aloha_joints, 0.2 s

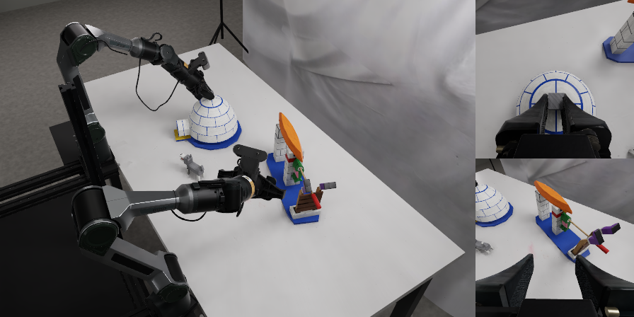R joints -23 62 -37 57 40 -76, 290 -214 241, 68 46 -57, 57 -82 0, 54. L joints 5 92 -53 -35 23 49, 398 271 163, 61 -20 -77, -30 -95 1, 18. Camera -127 -825 1009, 36 63 -69, 86 -50 0
[0.079, 1.603, -0.924, -0.612, 0.405, 0.852, 0.18, -0.404, 1.076, -0.652, 0.993, 0.690, -1.331, 0.54]

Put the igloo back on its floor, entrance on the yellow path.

[0.079, 1.603, -0.924, -0.612, 0.404, 0.853, 0.05, -0.404, 1.076, -0.652, 0.993, 0.690, -1.331, 0.55]
